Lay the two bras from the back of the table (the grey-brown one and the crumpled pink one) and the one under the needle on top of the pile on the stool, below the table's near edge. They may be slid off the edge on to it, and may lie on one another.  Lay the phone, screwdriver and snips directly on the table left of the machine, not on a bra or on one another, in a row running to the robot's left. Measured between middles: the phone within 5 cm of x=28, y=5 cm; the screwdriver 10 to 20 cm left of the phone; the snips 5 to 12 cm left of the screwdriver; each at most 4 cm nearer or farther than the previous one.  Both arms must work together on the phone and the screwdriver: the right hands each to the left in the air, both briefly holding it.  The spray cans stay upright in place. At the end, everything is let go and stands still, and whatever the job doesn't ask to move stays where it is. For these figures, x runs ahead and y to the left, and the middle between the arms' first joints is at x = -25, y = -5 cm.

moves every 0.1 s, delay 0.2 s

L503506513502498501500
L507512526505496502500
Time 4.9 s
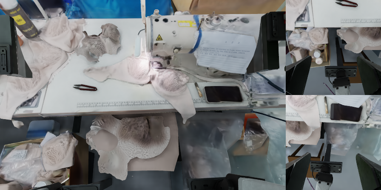C565 R571575302494589545600501509087 L426574294500589545600498504087

L509518538507493502500
L509518545509491503461
L506515550511489503461
L505515552512489504476
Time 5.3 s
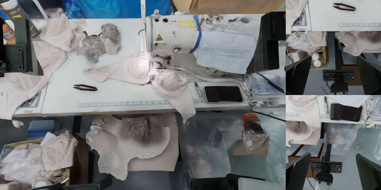C565 R571575302494589545600501509087 L429579300500589546600498505080

L505515552512489504500
L505515552512489504500
L505514552513488504500
L505515552513488504500
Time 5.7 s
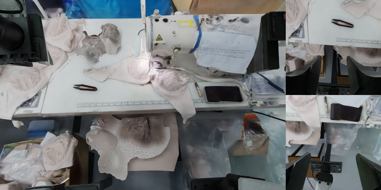C565 R571575302494589545600501509087 L432586313494585552599500512048

L506515552513488504500
L506514552513488504500
L506514551513488503500
L506514551513489503500
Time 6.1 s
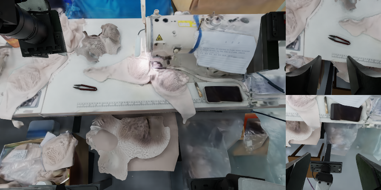C565 R571575302494589545600501509087 L435592326487581558598502519048

L506514550513489504500
L506514550513489504500
L507513551513489504500
L506510552514489503500
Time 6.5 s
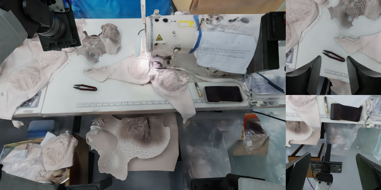C565 R571575302494589545600501509087 L438600339480576562596503527048

L507505553515488503500
L507499555517488503500
L508497555518489503500
L508499554517489503500
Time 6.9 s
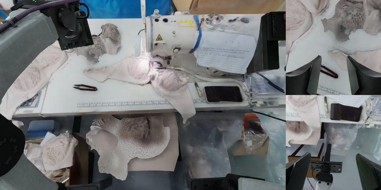C565 R571575302494589545600501509087 L441609350474573563594506533048

L508501553516489503500
L508502553516489503500
L509503551516489504500
L508503550515489504500
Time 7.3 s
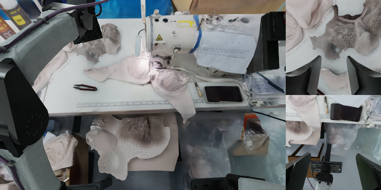C565 R571575302494589545600501509087 L444614364467566568591505540048

L507502546514489503500
L506500540513490502500
L504499532512491502500
L503498527511492502500
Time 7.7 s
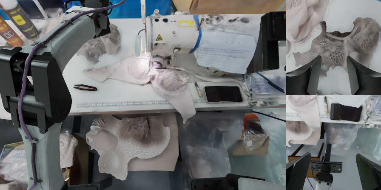C565 R571575302494589545600501509087 L448620379459557571588504547048

L503497523509493502500
L503497520508494502500
L503498516507494501500
L502500512505495501500
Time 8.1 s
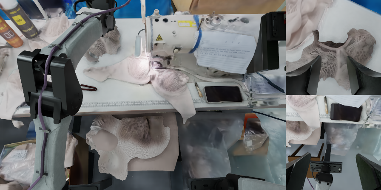C565 R571575302494589545600501509087 L449622387455552573586502552048

L502501511504495502500
L502503509503495502500
L502505507502495502500
L501506503501496502500
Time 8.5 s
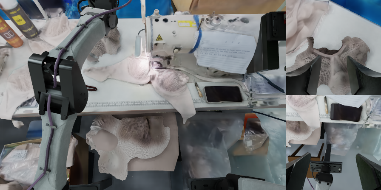C565 R571575302494589545600501509087 L449621391453548574584499554048

L500506501500496502500
L499504499500497502500
L500503499500497501500
L500504498500497501500
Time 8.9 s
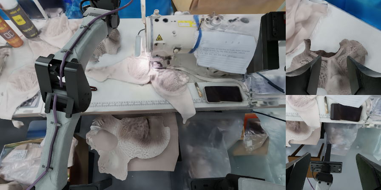C565 R571575302494589545600501509087 L450622393452546575584499555048

L500504498500497501500
L500504499
L500504499
L500502500
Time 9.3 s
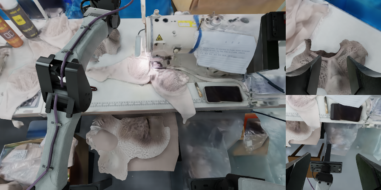C565 R571575302494589545600501509087 L450622393451546574583499556048

hold
L499497500
L500498500
hold
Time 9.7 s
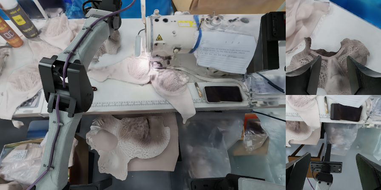C565 R571575302494589545600501509087 L450623393449546573582500557048

hold
L499511501
L498522502
L498522502
L497518504502499500500
L497512508505499499500
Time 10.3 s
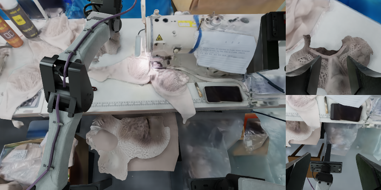C565 R571575302494589545600501509087 L450628392449548572582502557048

L497515508504499499500
L497517505
L497518504
L497518504
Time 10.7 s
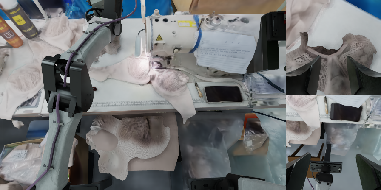C565 R571575302494589545600501509087 L450630392449547572582501557048

L496519503
L496517503
L496518503
L497516503
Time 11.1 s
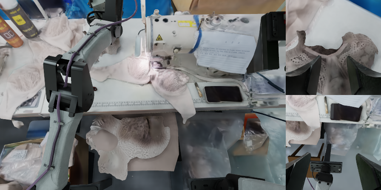C565 R571575302494589545600501509087 L450634393449547572582501557048

L497518503
L497519502
L496516502
L496513502
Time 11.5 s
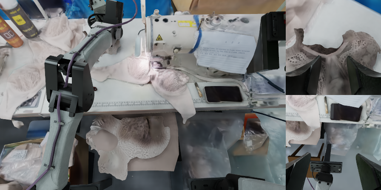C565 R571575302494589545600501509087 L450636393449547572582501557048

L496512502
L497512501
L497512501
L497512501
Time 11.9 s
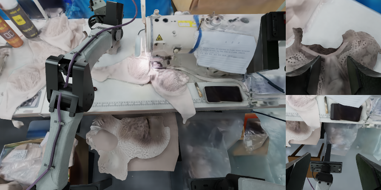C565 R571575302494589545600501509087 L450636393449546573582500557048

L497512500
L499511500
L499511499
L500511498
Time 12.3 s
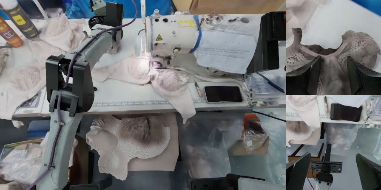C565 R571575302494589545600501509087 L450636394449545573582499558048

L500510497
L499510497
L500510497
L500510497
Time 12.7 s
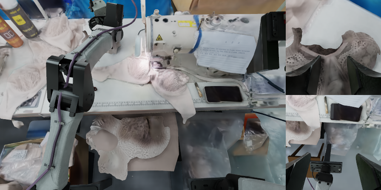C565 R571575302494589545600501509087 L450637394449544574581498558048

L500509497
L500509497497501500460
L500509497497501500460
L500510497497501500468
L502510497497502500490
L502510496496502500492
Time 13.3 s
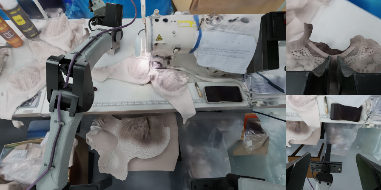C565 R571575302494589545600501509087 L449636394447543573581498559010

L502509496496502500493
L503508496496502500493
L502508496496502500494
L503508496496502500494
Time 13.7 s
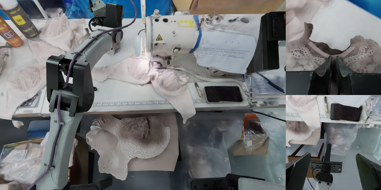C565 R571575302494589545600501509087 L449637394447543573581498559007

L502508496496502500494
L502508496496502500494
L502508496496502500494
L502508496496502500494
L502508496496502500494
L502508496496502500494
L502508496496502500494
L502500496496502500494
L502491496496502500494
L503479495496502500494
L503467494496502500494
L503458491497502500494
L503448489499503500494
L505445478500508499494
L508441465500512499494
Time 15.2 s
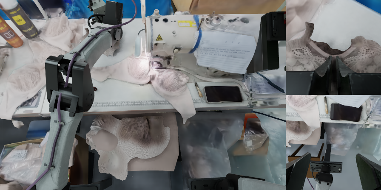C565 R571575302494589545600501509087 L449636393448546572581500559007

L510439458501515498494
L513438463505516498494
L513438478509514497494
L514439479511512498494
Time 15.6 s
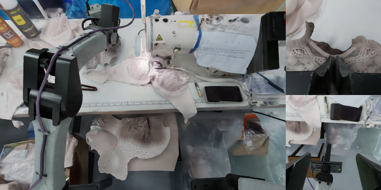C565 R571575302494589545600501509087 L449636379454555569585506552007

L515439478513511498494
L516439472512511498494
L519439471512511498494
L520440472513510497494
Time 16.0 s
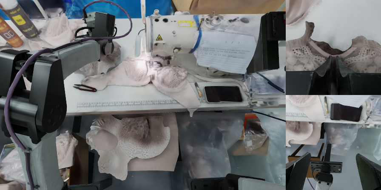C565 R571575302494589545600501509087 L450635366461559571589506544007

L519441472514509497494
L516441484514507497494
L516441485515507497494
L516442482515507496494
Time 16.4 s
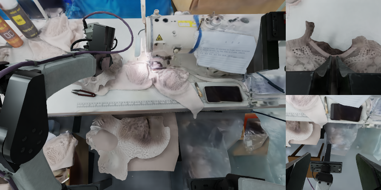C565 R571575302494589545600501509087 L453635351467562571592507537007

L516442473515507496494
L515442484515506496494
L516443486515506496494
L515445483515506495494
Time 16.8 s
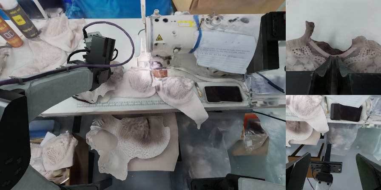C565 R571575302494589545600501509087 L455635339471564571594507533007

L516447474515506495494
L515446484516505495494
L515449485515504494494
L514453481515503494494
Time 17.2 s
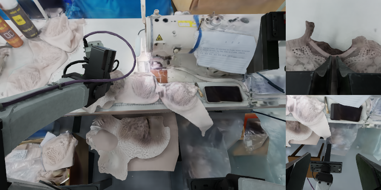C565 R571575302494589545600501509087 L457633328475565572596507527007

L515456472514503494494
L513455481514501494494
L511458482514499495494
L508462478513498496494
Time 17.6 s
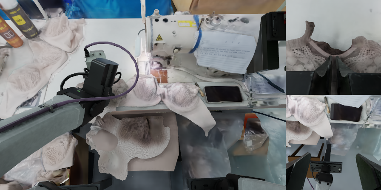C565 R571575302494589545600501509087 L460633319479565573597506522007

L508465468512498496494
L505463479513497496494
L504466479512496496494
L504469476512495496494
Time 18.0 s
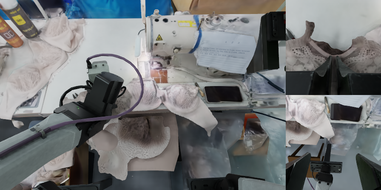C565 R571575302494589545600501509087 L465632307483565575598504518007

L507471467512496496494
L504470477512495496494
L502472477511494496494
L501475474510494496494
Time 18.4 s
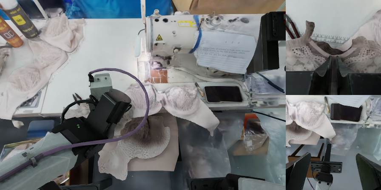C565 R571575302494589545600501509087 L468632297485564575599504517007

L503476466510495496494
L500476476510495496494
L499482477510494496494
L499486476510493495493
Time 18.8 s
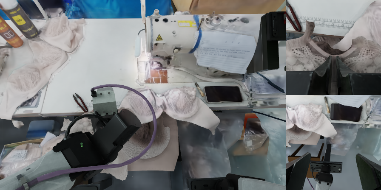C565 R571575302494589545600501509087 L471632286485564576599505516008

L501485479511494494493
L500494489511494494493
L497504497511493494493
L498516504511495495493
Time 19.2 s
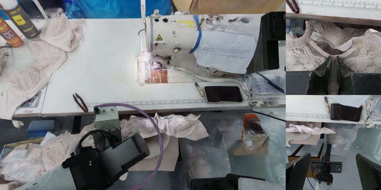C565 R571575302494589545600501509087 L472636276484564575599505516008

L505519510511496493493
L514504516513497489493
L521503521515498486493
L524506523515498486493
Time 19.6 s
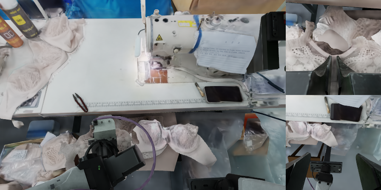C565 R571575302494589545600501509087 L466649271476565572597514519008

L520503521514499488493
L522505522514499488493
L525507524515499486493
L523503523514499488493
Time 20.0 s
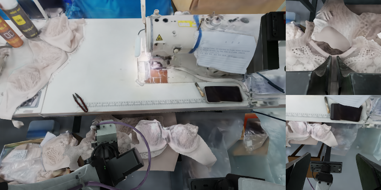C565 R571575302494589545600501509087 L465658271477565573597512520008

L523502524514499489493
L527498527514499487493
L525500526513499489493
L523498525513500490493
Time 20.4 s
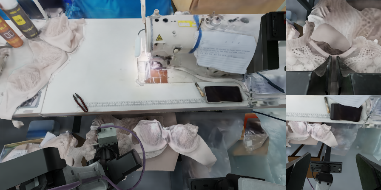C565 R571575302494589545600501509087 L465667271478564573597510520008

L522496523511501491493
L520496520509502493493
L519493517507501494493
L517494515506502495493
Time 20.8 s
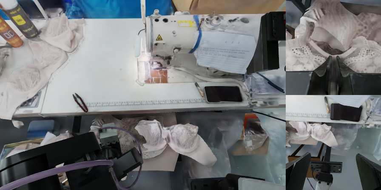C565 R571575302494589545600501509087 L467672275479560577597504523008

L516496513504502495494
L516498513504502496494
L516499512503502496494
L515499511502503497494
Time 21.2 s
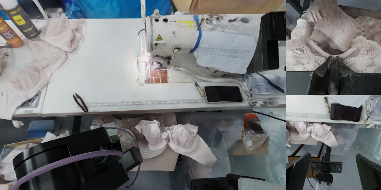C565 R571575302494589545600501509087 L468673277480558579597502523007

L516497511502503497494
L516495510502503497494
L516494509501503497539
L516494509501503497539
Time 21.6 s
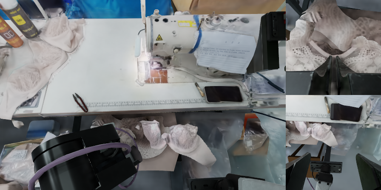C565 R571575302494589545600501509087 L468675278480557579597501524007

L516494509501502496529
L519495507501503495500
L519495507501503495500
L519495507501503495500
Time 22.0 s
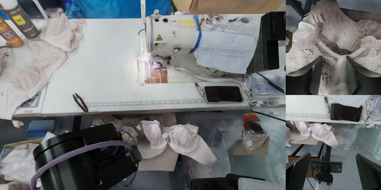C565 R571575302494589545600501509087 L466674278478556580597503524043

L519495507500503495500
L519494507501503495500
L519494507501503495500
L519494507500503495500
L519494507501503495500
L519494507501503495500
L519494507501503495500
L519494507500503495500
L519494507500503495500
L519482507501503495500
L519469507501503495500
L518456507500503495500
